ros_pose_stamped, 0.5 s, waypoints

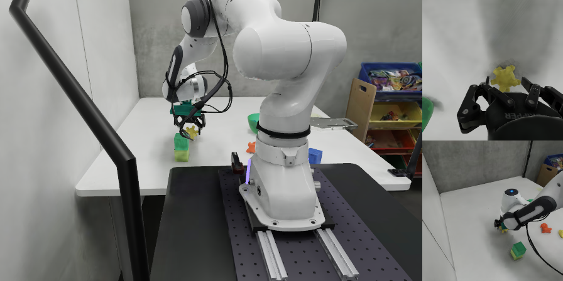R 693 226 32, 14 -3 -99, 24 97 0, 88. Camera -608 197 555, 92 -5 -40, -5 -100 0
pose: {position: {x: 0.6930, y: 0.2259, z: 0.0315}, orientation: {x: 0.120, y: 0.990, z: -0.008, w: 0.071}}
gripper: {position: 0.0877}

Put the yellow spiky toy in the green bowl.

gripper: {position: 0.0368}
